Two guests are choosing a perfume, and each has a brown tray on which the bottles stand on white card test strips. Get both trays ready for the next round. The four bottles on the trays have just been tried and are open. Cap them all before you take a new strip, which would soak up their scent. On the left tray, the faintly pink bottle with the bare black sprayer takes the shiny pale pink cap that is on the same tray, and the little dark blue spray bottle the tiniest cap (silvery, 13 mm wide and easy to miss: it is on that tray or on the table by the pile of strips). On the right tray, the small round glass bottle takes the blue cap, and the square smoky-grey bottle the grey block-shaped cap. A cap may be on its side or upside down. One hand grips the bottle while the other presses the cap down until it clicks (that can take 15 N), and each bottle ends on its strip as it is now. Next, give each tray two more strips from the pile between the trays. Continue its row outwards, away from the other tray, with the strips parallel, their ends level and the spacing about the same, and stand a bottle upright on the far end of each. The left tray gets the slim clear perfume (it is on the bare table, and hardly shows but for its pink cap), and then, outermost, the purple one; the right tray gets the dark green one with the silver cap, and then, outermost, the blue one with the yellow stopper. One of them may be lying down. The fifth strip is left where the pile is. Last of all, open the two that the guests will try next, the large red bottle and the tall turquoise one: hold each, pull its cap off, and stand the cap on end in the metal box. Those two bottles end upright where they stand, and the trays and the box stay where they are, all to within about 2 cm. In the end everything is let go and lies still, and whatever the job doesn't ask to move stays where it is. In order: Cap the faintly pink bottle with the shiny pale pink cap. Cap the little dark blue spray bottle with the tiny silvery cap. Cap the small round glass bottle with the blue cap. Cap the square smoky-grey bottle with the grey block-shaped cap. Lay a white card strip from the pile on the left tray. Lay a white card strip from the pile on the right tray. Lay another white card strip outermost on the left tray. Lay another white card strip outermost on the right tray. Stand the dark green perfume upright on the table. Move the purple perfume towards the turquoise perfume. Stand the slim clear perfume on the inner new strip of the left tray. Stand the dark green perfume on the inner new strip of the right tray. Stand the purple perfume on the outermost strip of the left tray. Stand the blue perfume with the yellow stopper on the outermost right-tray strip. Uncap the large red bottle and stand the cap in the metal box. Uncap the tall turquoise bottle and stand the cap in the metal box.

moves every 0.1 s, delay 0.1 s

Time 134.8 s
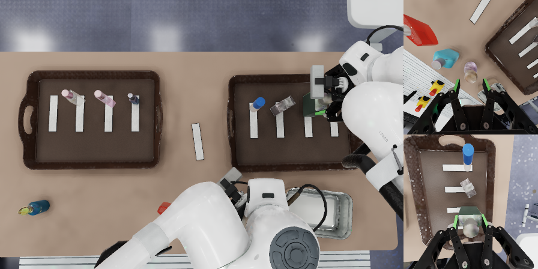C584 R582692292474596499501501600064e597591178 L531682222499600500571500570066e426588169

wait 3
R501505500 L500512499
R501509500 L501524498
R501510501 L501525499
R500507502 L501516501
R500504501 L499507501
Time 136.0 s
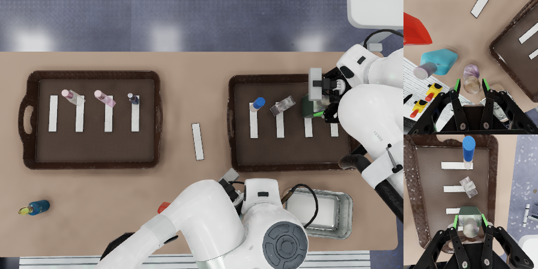C584 R582696292474596499501501600064e597591179 L531693221499600500571501570053e428590171

R500501501501500501514 L500499501500500500460
R500502500500500500514 L499500501500500500460
R500502500499500500508 L499500500500500500460
L500500500500500500460
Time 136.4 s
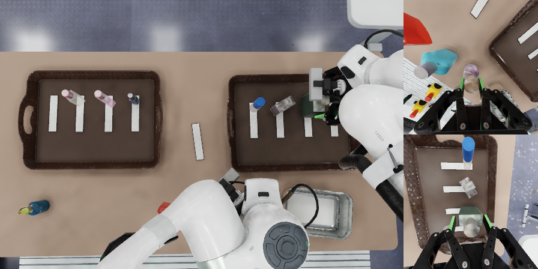C584 R582696292473596499501501600078e598591179 L532693222499600500571500570042e428590171

L500500500500500500460
R500485500 L499497500
R499470500 L500494500
R500463499 L500492500
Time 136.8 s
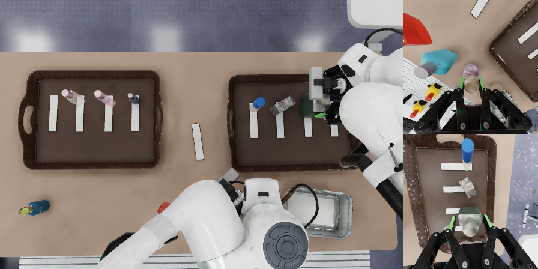C584 R582690293473596500501501600078e598591178 L531692222499600501571500571042e427589170

R495474496500500500480 L496480502
R488486495500500500480 L491469504
R487492495500500500483 L491470504
R487495493500500501494 L490473503
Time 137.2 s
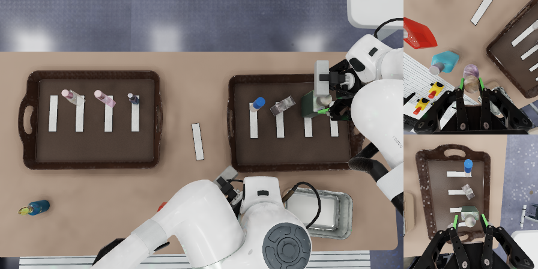C584 R577682291472596500500501600057e598589174 L528682224499600501571500571042e425587167

R486499492 L490475504
R481500492500501502500 L485466508
R487499496 L491476504
R487500495 L492480503
